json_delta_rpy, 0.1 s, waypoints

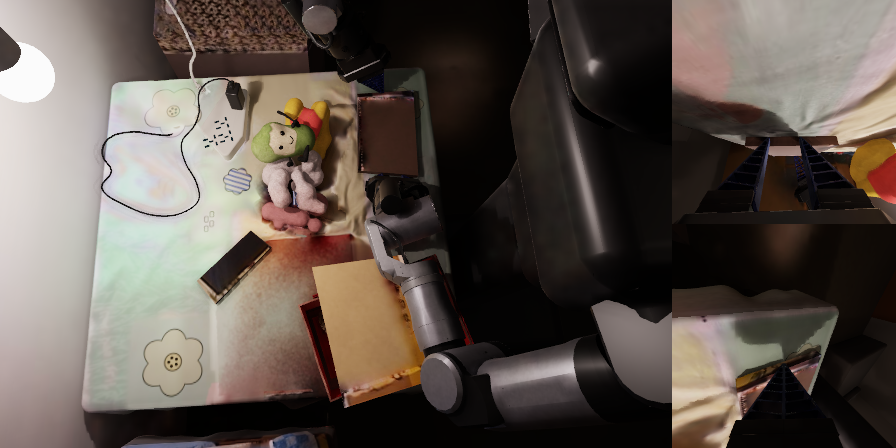R 186 -413 18, -47 11 -88, -88 -9 46, 0. L 181 -187 12, -9 -59 -80, 99 -14 0, 45. Camera 331 194 956, -2 -28 -96, -100 6 0

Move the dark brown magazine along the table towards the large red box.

{"right": {"position": {"x": -0.8, "y": 5.6, "z": 0.0}, "rotation": {"roll": 0.1, "pitch": -0.1, "yaw": 0.3}}, "left": {"position": {"x": -1.3, "y": -6.1, "z": 1.8}, "rotation": {"roll": -0.3, "pitch": -0.2, "yaw": -0.4}, "grip": 0.43}}
